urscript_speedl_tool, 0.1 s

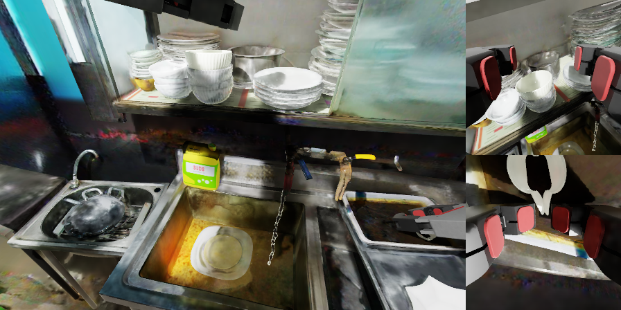R 599 629 503, -7 76 64, -96 11 -25, 3. L -51 13 487, 51 21 83, 79 28 -55, 106. Base. Head 0 35. Camera 876, 0 58 81, 100 0 0

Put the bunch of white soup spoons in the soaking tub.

speedl(in_tool([-0.009, 0.021, -0.030, -0.04, -0.02, -0.02]), a=5) # right
rq_move(190) # right
speedl(in_tool([0.000, 0.000, 0.000, 0.00, 0.00, 0.00]), a=5) # left
rq_move(0) # left
set_base([0.000, 0.000, 0.00])
set_head([0.00, 0.00])
